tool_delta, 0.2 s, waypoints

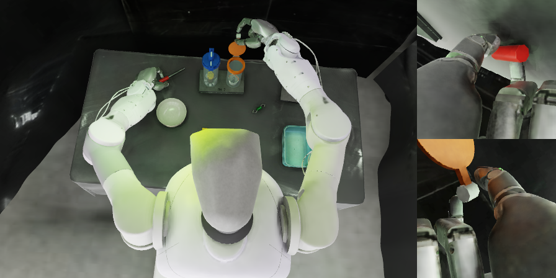R 125 1039 726, -67 71 21, -22 7 -97, 30, tips -48 -75 199, -45 -113 199, -25 -78 96, -5 -81 91, 14 -87 81. L -181 1273 662, 44 86 27, -54 1 84, 23, tips -45 78 195, -45 110 195, -26 76 99, -5 79 94, 13 84 83. Camera 1285, 1 96 29, 100 -1 0

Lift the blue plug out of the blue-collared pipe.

R500500500500500500503t500500500i500500500 L500500500500500500503
